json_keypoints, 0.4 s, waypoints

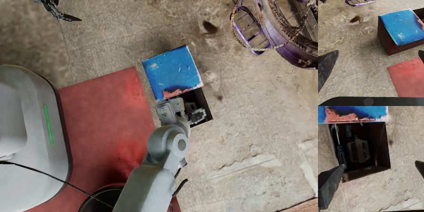R 565 -112 289, 40 30 -87, 91 -5 40, 94. L 303 330 389, 80 -21 -56, -26 -97 0, 101. Camera 429 -201 1110, 5 17 -98, 96 -27 0
{"right": {"points": [517.5, -148.4, 393.4, 513.1, -109.6, 266.2, 617.7, -115.0, 312.6]}, "left": {"points": [207.5, 356.2, 456.6, 287.8, 271.8, 389.5, 319.0, 389.1, 389.2]}}

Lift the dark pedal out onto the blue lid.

{"right": {"points": [575.4, -114.2, 301.9, 550.9, -76.8, 177.2, 659.4, -93.2, 201.6]}}
